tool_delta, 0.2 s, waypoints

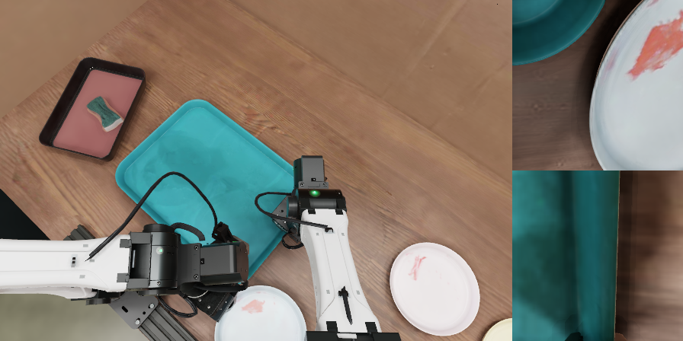R 77 743 153, -12 99 8, 76 14 -64, 11. L -72 670 5, 24 95 -21, 79 -32 -52, 63. Camera 761, 0 93 36, 100 0 0

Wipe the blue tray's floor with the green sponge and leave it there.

R501500500500500501489 L525463462503509482509
